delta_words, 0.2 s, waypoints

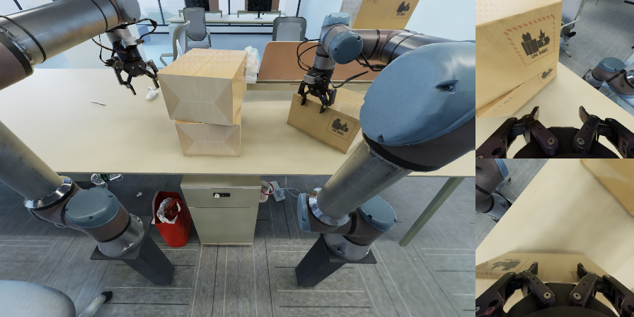R 324 376 708, 6 100 5, -64 0 77, 87. L -364 303 702, 29 90 -32, -73 0 -68, 88. Camera 514, 0 69 72, 100 0 0

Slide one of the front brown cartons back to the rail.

R right 14 up 2 away 19 cw 3 open 1 L right 8 down 2 away 3 tipnear 2 ccw 3 tipright 3
